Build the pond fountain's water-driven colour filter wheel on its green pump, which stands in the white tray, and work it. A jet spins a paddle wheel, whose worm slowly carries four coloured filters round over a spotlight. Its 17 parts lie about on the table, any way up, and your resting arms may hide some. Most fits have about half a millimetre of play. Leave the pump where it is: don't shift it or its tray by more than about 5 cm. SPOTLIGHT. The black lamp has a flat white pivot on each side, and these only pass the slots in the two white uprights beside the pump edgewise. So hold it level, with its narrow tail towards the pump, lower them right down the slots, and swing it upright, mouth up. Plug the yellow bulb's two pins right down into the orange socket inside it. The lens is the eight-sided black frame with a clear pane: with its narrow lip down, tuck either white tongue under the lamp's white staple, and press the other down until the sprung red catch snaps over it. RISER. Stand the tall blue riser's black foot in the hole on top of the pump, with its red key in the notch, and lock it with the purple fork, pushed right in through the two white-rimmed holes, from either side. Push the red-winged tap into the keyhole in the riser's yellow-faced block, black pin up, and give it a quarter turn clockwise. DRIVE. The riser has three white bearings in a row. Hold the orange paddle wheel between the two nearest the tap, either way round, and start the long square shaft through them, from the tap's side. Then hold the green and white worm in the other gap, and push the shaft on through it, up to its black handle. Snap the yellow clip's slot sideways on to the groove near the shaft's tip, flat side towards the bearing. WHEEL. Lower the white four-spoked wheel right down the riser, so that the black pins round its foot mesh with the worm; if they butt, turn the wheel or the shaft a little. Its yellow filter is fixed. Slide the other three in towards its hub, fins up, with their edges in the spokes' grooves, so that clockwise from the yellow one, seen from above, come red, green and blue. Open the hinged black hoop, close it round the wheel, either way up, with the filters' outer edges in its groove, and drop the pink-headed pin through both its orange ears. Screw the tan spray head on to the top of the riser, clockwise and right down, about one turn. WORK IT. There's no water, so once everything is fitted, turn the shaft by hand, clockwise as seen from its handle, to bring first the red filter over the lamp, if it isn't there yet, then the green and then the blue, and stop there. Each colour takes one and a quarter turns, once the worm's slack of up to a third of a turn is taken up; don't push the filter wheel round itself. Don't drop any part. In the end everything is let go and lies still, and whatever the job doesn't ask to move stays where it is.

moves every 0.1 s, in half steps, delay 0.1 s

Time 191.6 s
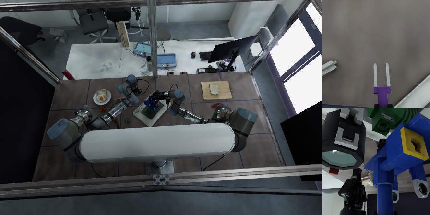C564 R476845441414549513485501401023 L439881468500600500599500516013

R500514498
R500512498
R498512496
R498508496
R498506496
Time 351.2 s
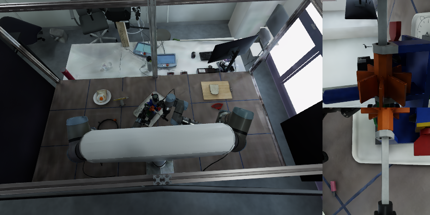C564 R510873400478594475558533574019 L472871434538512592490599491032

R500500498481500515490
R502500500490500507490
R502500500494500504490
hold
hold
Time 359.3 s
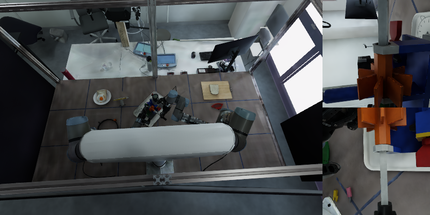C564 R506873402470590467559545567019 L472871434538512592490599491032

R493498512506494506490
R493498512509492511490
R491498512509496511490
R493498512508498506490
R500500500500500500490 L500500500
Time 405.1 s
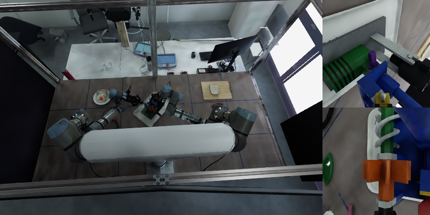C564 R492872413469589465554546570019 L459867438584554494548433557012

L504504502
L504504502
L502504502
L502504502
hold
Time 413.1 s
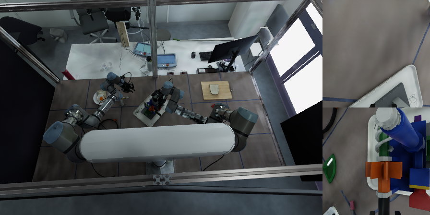C564 R495863417470589466554546570031 L432870475552586501577453544024

L502496502
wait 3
L498504500
L494508504498502504500
L486514507498504508500
L473524512497504514500
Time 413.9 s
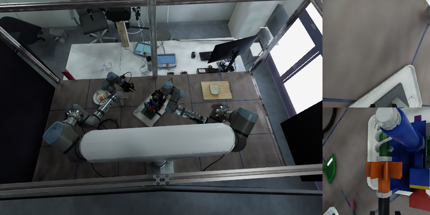C564 R495863417470589466554546570031 L432870475551586501577453544024

L463530516495506518500
L451538517495508522500
L439542518492512526500
L427546514488514529500
L419548507486516531500
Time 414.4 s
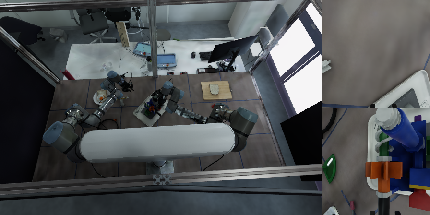C564 R495863417470589466554546570031 L426875478542591497583463541024

L412548499482518533500
L407544489478520531500
L401538478474520531500
L402532466472522526500
L402524456471522524500
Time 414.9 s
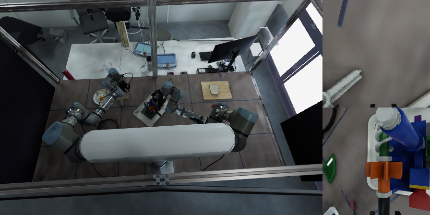C564 R495863417470589466554546570031 L411882477524595482592483534024

L409516449469520520500
L415508445469520516500
L423502443469518514500
L433496444471516510500
L445492449473512508500
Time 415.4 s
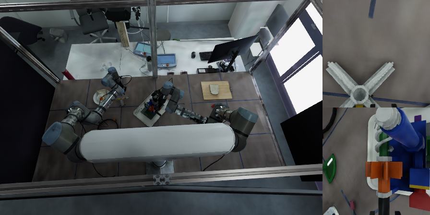C564 R495863417470589466554546570031 L400883470514593467596495527024

L457492455478510505500
L470492466484506503500
L481496479490504501500
L489498487494502502500
L494498494
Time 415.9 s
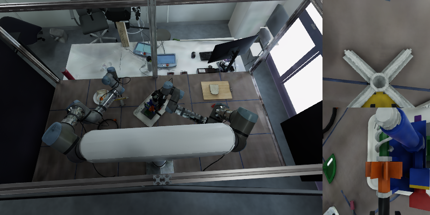C564 R495863417470589466554546570031 L394882464510590458597500523024

L496500496
hold
hold
hold
hold
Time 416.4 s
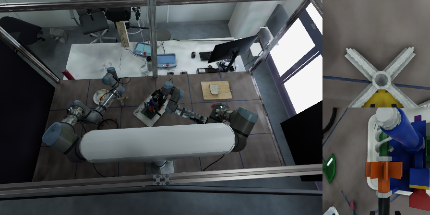C564 R495863417470589466554546570031 L394882464510590457597500523024

hold
L498506506500500500524
L497510512500500500524
L497514518500500500524
L497516524500500498524
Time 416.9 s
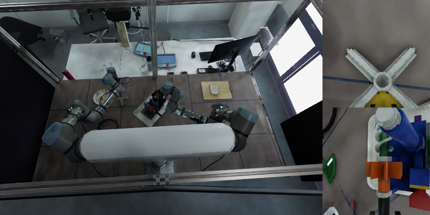C564 R495863417470589466554546570031 L394883465510590457597501523039

L497518524500500498516
L496518526
L496518526
L496518526
L496518526
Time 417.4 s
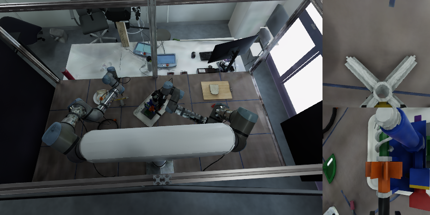C564 R495863417470589466554546570031 L393885468510590457597500523048

L496518526
L497520518
L499520510
L502522502
L504522496
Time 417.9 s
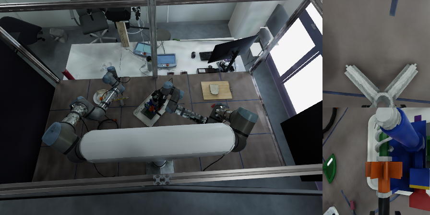C564 R495863417470589466554546570031 L392888471510590457597500523048

L506520492
L509520490
L507518490
L503520488
L501516490
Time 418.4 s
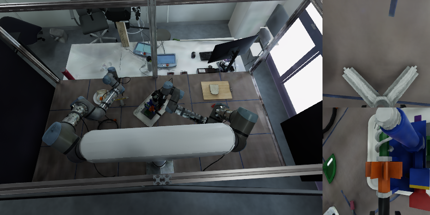C564 R495863417470589466554546570031 L393891470510590457597500523048

L503516490
L503516490
L503516490
L503516490
L502514492
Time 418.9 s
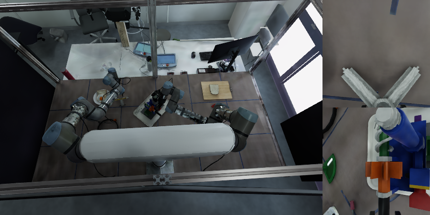C564 R495863417470589466554546570031 L393892470510590457597500523048

L502512492
L502512492
L502512492
L502512492
L502512492
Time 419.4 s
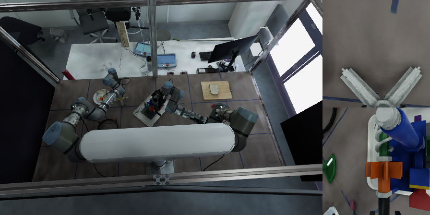C564 R495863417470589466554546570031 L393893469510590457597500523048

L502512492
L502512492
L502512492
L500512492
L500512492
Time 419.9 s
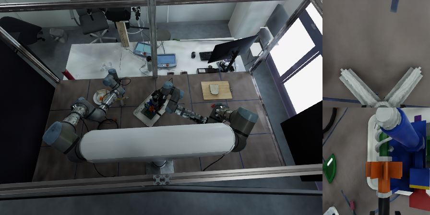C564 R495863417470589466554546570031 L393894469510590457597500523048

L500512492
L500512494
L502510494
L500508494
L502506496
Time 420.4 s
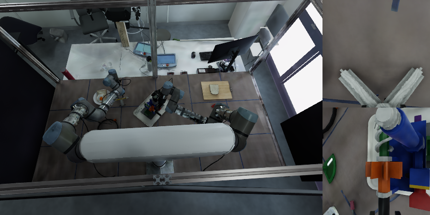C564 R495863417470589466554546570031 L393895468510590457597500523048

L502506496
L502506496
L502504496
L502504496
L500502498
hold
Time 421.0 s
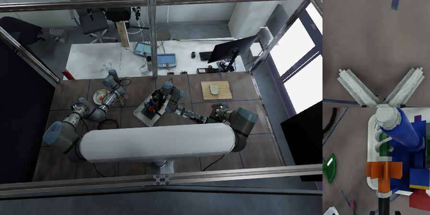C564 R495863417470589466554546570031 L393896468510590457597500523048

hold
hold
hold
L500498500502502500460
L500498500502502500460
L500498500502500500460
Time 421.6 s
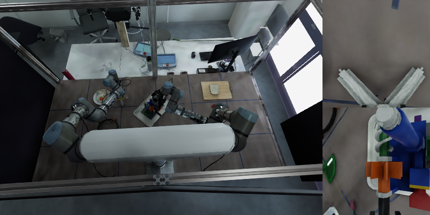C564 R495863417470589466554546570031 L393896468510590457597499523048

hold
L500500500500500500461
L500500500500500500468
L500500502500500500468
L500500502500500500468
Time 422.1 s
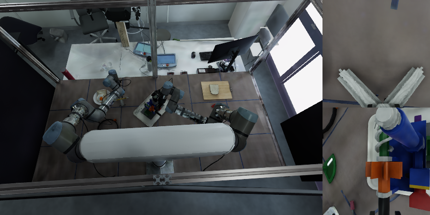C564 R495863417470589466554546570031 L393896468510590458597499523032

hold
L500500500
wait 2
L500484500
L500468500
L498442500
L496420502
L496402502
L496394502
L496416502
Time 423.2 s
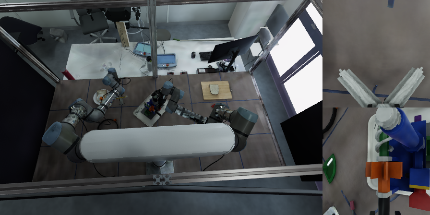C564 R495863417470589466554546570031 L394886467510590458597500522032

L496440502
L496464502
L498480502
L498490502
L498494500
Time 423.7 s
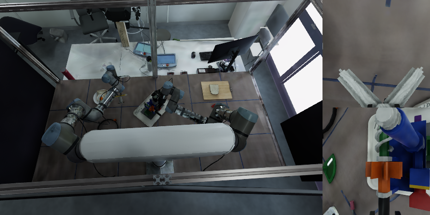C564 R495863417470589466554546570031 L394879467510590458597500523032

L498496500
hold
hold
hold
hold
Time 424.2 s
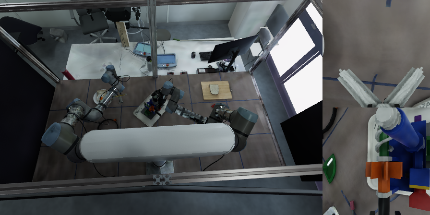C564 R495863417470589466554546570031 L393878468510590458597500523032

hold
R500492500500500500540
R500484500500500500540
R500456498500500500540
R500430500500500500540
R500436500500500500540
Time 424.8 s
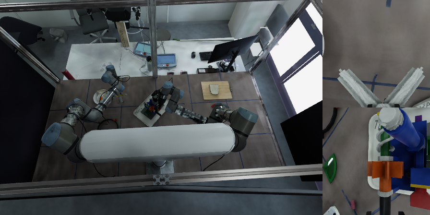C564 R495859417470589466554546570062 L393878468510590458597499523032

R500452500500500500532
R502470502500500500518
R502484502500500500516
R502490502500500500510
R500494502
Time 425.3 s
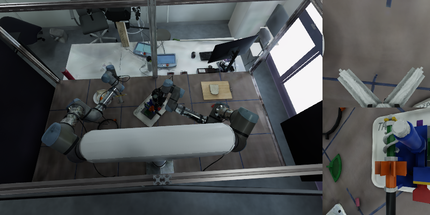C564 R495855417470589466555546570087 L393878468510590458597499523032

R500496502
hold
hold
R504504504
R519514515504496500500
R542528533508494500500
